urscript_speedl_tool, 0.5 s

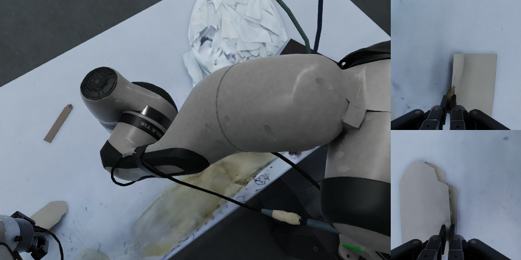R -171 788 235, 0 100 -1, 54 -1 -84, 9. L -396 781 -20, -1 100 1, -67 -1 74, 9. Camera 813, 0 95 33, 100 0 0

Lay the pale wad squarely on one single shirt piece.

speedl(in_tool([0.000, 0.000, -0.001, 0.01, -0.01, -0.01]), a=5) # right
rq_move(254) # right
speedl(in_tool([0.000, 0.000, 0.000, -0.01, 0.01, 0.00]), a=5) # left
rq_move(255) # left
